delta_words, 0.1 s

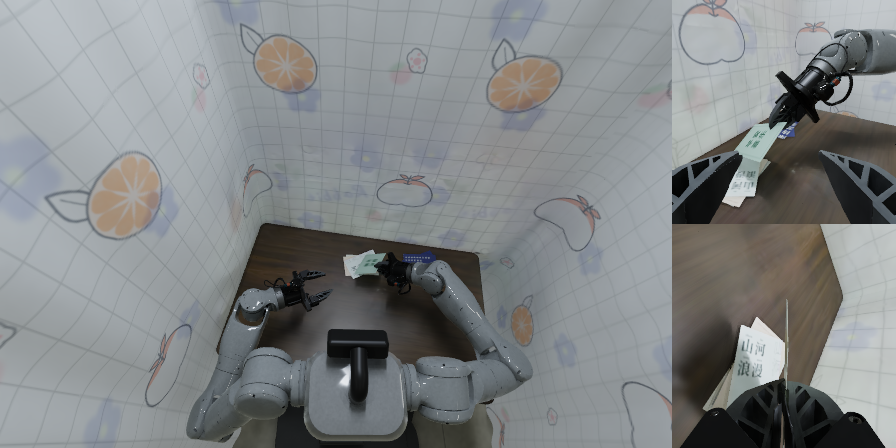R 176 1099 549, -69 58 43, -32 -78 54, 1. L -23 1012 440, 90 19 39, 40 0 -92, 59. Camera 1220, 1 83 56, 100 -1 0

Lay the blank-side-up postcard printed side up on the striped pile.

R left 7 down 12 away 8 tipaway 7 tipright 4 close 1 L right 0 tipaway 0 open 1
